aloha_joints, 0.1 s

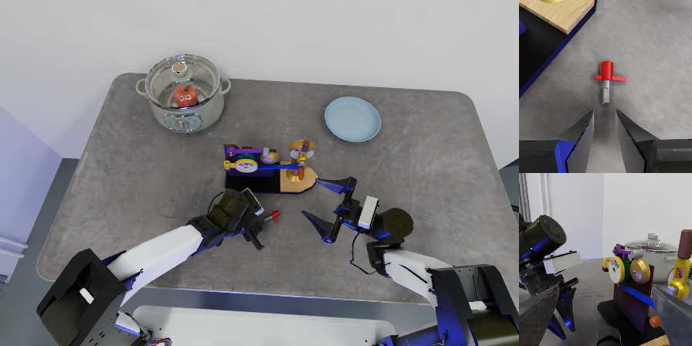R joints 9 97 29 78 -58 6, 334 -101 186, 39 92 7, 92 -39 0, 87. L joints -37 98 52 -6 9 14, 313 30 43, 35 -49 -79, -81 -59 1, 20. Camera 67 23 820, 46 1 -89, 5 -100 1
[-0.651, 1.708, 0.902, -0.112, 0.165, 0.242, 0.23, 0.153, 1.699, 0.512, 1.356, -1.019, 0.105, 0.99]

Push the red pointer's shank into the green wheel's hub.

[-0.656, 1.722, 0.907, -0.096, 0.169, 0.248, 0.22, 0.153, 1.699, 0.512, 1.356, -1.019, 0.105, 1.00]
